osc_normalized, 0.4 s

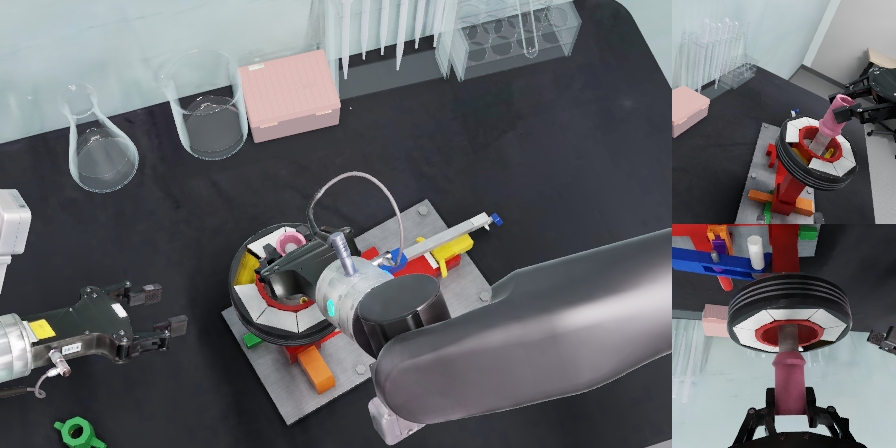R 467 42 263, 67 23 -71, -31 95 3, 28. L 464 178 190, 21 -87 -45, -85 -39 35, 46. Camera 93 86 1089, 42 -10 -90, -23 -97 0

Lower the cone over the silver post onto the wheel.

[0.001, 0.001, -0.068, 0.000, 0.000, 0.000, 1.00, 0.000, 0.000, 0.000, 0.000, 0.000, 0.000, -0.31]
